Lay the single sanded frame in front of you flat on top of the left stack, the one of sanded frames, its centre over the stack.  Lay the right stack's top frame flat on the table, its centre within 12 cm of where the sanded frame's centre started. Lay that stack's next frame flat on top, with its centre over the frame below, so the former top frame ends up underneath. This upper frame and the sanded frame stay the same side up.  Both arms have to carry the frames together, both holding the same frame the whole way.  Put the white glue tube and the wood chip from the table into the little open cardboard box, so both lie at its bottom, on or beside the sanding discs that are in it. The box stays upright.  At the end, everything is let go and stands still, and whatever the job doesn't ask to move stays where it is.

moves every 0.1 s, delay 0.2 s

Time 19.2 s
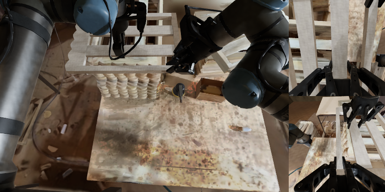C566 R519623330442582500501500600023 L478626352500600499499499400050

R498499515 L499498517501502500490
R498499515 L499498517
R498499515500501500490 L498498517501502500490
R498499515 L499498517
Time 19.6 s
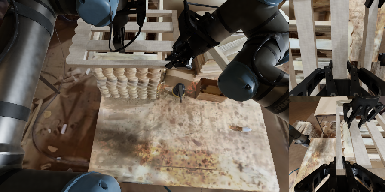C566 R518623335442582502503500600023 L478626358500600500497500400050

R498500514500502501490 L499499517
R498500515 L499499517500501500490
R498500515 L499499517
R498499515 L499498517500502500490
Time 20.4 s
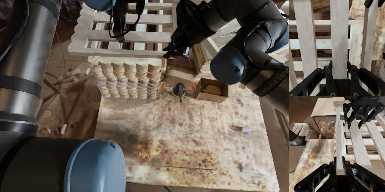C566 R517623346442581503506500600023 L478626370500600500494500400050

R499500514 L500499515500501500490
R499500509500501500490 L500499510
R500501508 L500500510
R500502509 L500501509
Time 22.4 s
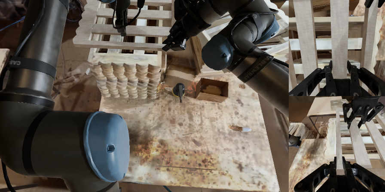C566 R517628358442581504507500600023 L479631382499600499493499400050

R500502501 L500502501
R500503501 L500502501
R500503501 L500501501
R500503500 L500501501
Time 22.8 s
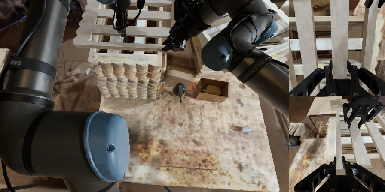C566 R517629358442581504507500600023 L479632383500600499493499400050

R501503500 L500502501
R501503500 L500502501
R501502500 L500503501
hold
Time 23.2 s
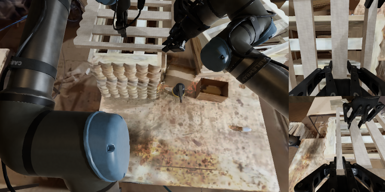C566 R517630358442581504507500600023 L479632383499600499493499400050

hold
hold
hold
hold
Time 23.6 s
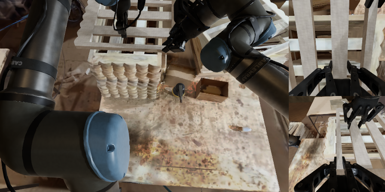C566 R517630358442581504507500600023 L479633383500600499493499400050

R500500500500500499524 L500499500501500500524
R500500500500500499524 L500499500501500500524
R500494500500500500524 L499493500500500500524
R499488500500500500517 L499486500500500500518
R499483500500500500505 L499482500500500500506
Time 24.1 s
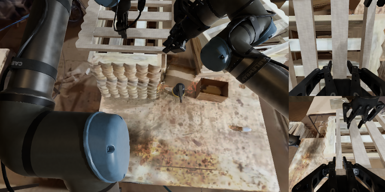C566 R518630358442582504507500600036 L479633383500600500493500400062

R499481500 L500484500
R499484500 L500483500
R499483500 L500483500
R499484500 L500483499
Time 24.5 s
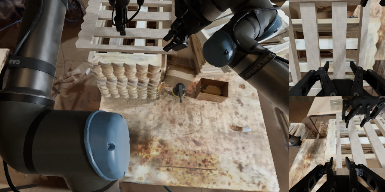C566 R518625358442582504507500600047 L479627383500600500493500400074

R499483500 L500484499
R499484500 L500484500
R499483500 L500484500
R499490500 L500489500
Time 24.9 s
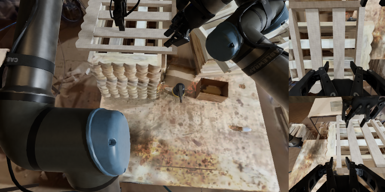C566 R518619358442582504507500600047 L479621383500600500493500400074

R499495500 L500496499
L500500500
hold
hold
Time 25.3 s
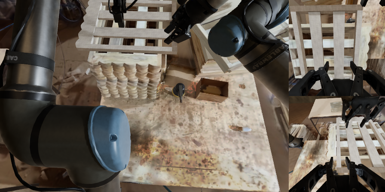C566 R518615358442582504507500600047 L479618383500600500493500400074

hold
R500500501
R503501503499503500500
R508503506497506499500
R515505510496510497500
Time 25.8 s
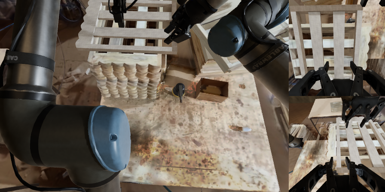C566 R518615358442582504508500600047 L479618383500600500493500400074

R520504513495513496500
R525506515493516496500
R529506517492520496500
R534507519491522495500
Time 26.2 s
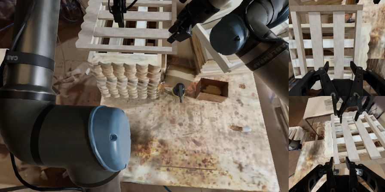C566 R523618362446584507520505598047 L479618383500600500493500400074

R537507520491525494500
R542507522491527494500
R545509522491529493500
R549509522491531493500
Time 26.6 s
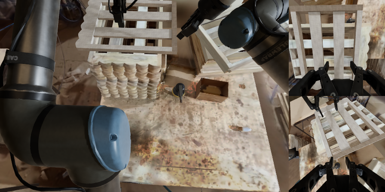C566 R535621368454588511548514587047 L479618383500600500493500400074

R551508521491532494500
R553508521491534494500
R556508520492535494500
R558507519492536494500
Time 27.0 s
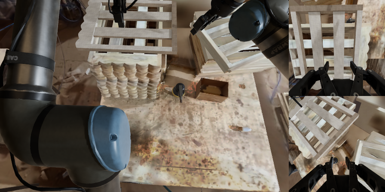C566 R552625376467593516578518560047 L479618383500600500493500400074

R559508518493537494500
R560505516494537494500
R560504515496537494500
R561503513497536494500
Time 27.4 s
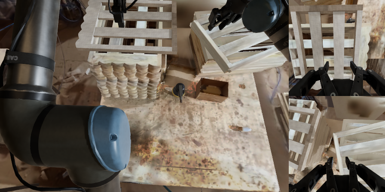C566 R573628382482597518597515517047 L479618383500600500493500400074

R560503510498536494500
R559502508498535494500
R557501507499534495500
R555499506500532495500
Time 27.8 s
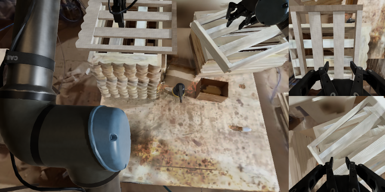C566 R594630386498598518596507471047 L479618383500600500493500400074

R552500505501531495500
R550498503502529495500
R546498502502527495500
R542497501502524495500
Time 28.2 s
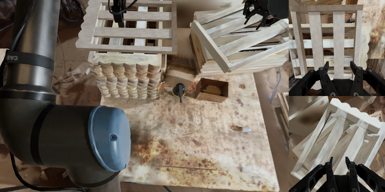C566 R614631387512598516577501436047 L479618383500600500493500400074

R537497500503522496500
R533499501503519497500
R528499500503516497500
R523496500502512498500
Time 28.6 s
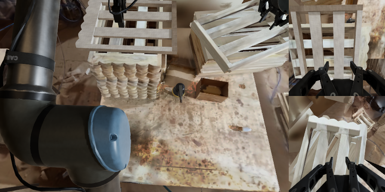C566 R628631387522597513554499416047 L479618383500600500493500400074

R517497499501509498500
R511498499501506499500
R505497500
R502500500
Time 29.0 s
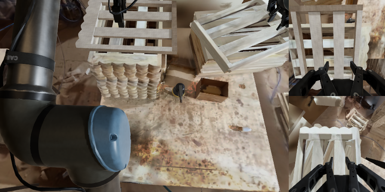C566 R636630387527596512541500409047 L479618383500600500493500400074

R501498500
R501498500
R501498500
R501498500
hold
R501498500
R501498500
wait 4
L507501502501499499500
L528503508504496496500
L558506515507492492500
L586508518509488488500
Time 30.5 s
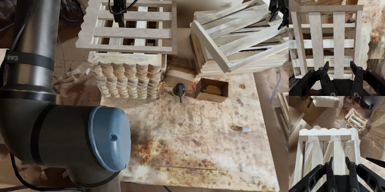C566 R637630387527595512539500408047 L480618384500600501494501400074

L606507517509486485500
L616505512508485482500
L616503505506486481500
L605500498505488482500
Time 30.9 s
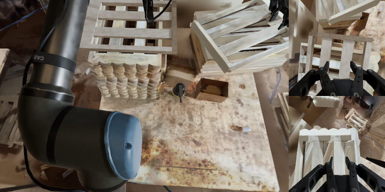C566 R637630387527595512539500408047 L511620389515598512509511401074

L585501493502491485500
L555500494501495490500
L525501497500498495500
L507500499
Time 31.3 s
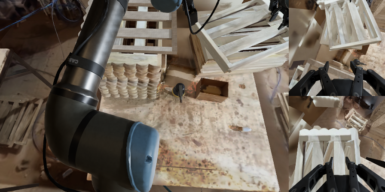C566 R637630387527595512539500408047 L547620387533592520526512404074

hold
hold
hold
L517504503500498496500
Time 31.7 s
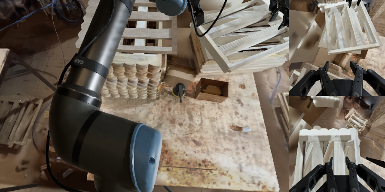C566 R637630387527595512539500408047 L551621387535591521527511404074

L553516509499493486500
L585528511497489478500
L579527506496490479500
L542516501498495489500
L511506500499499497500
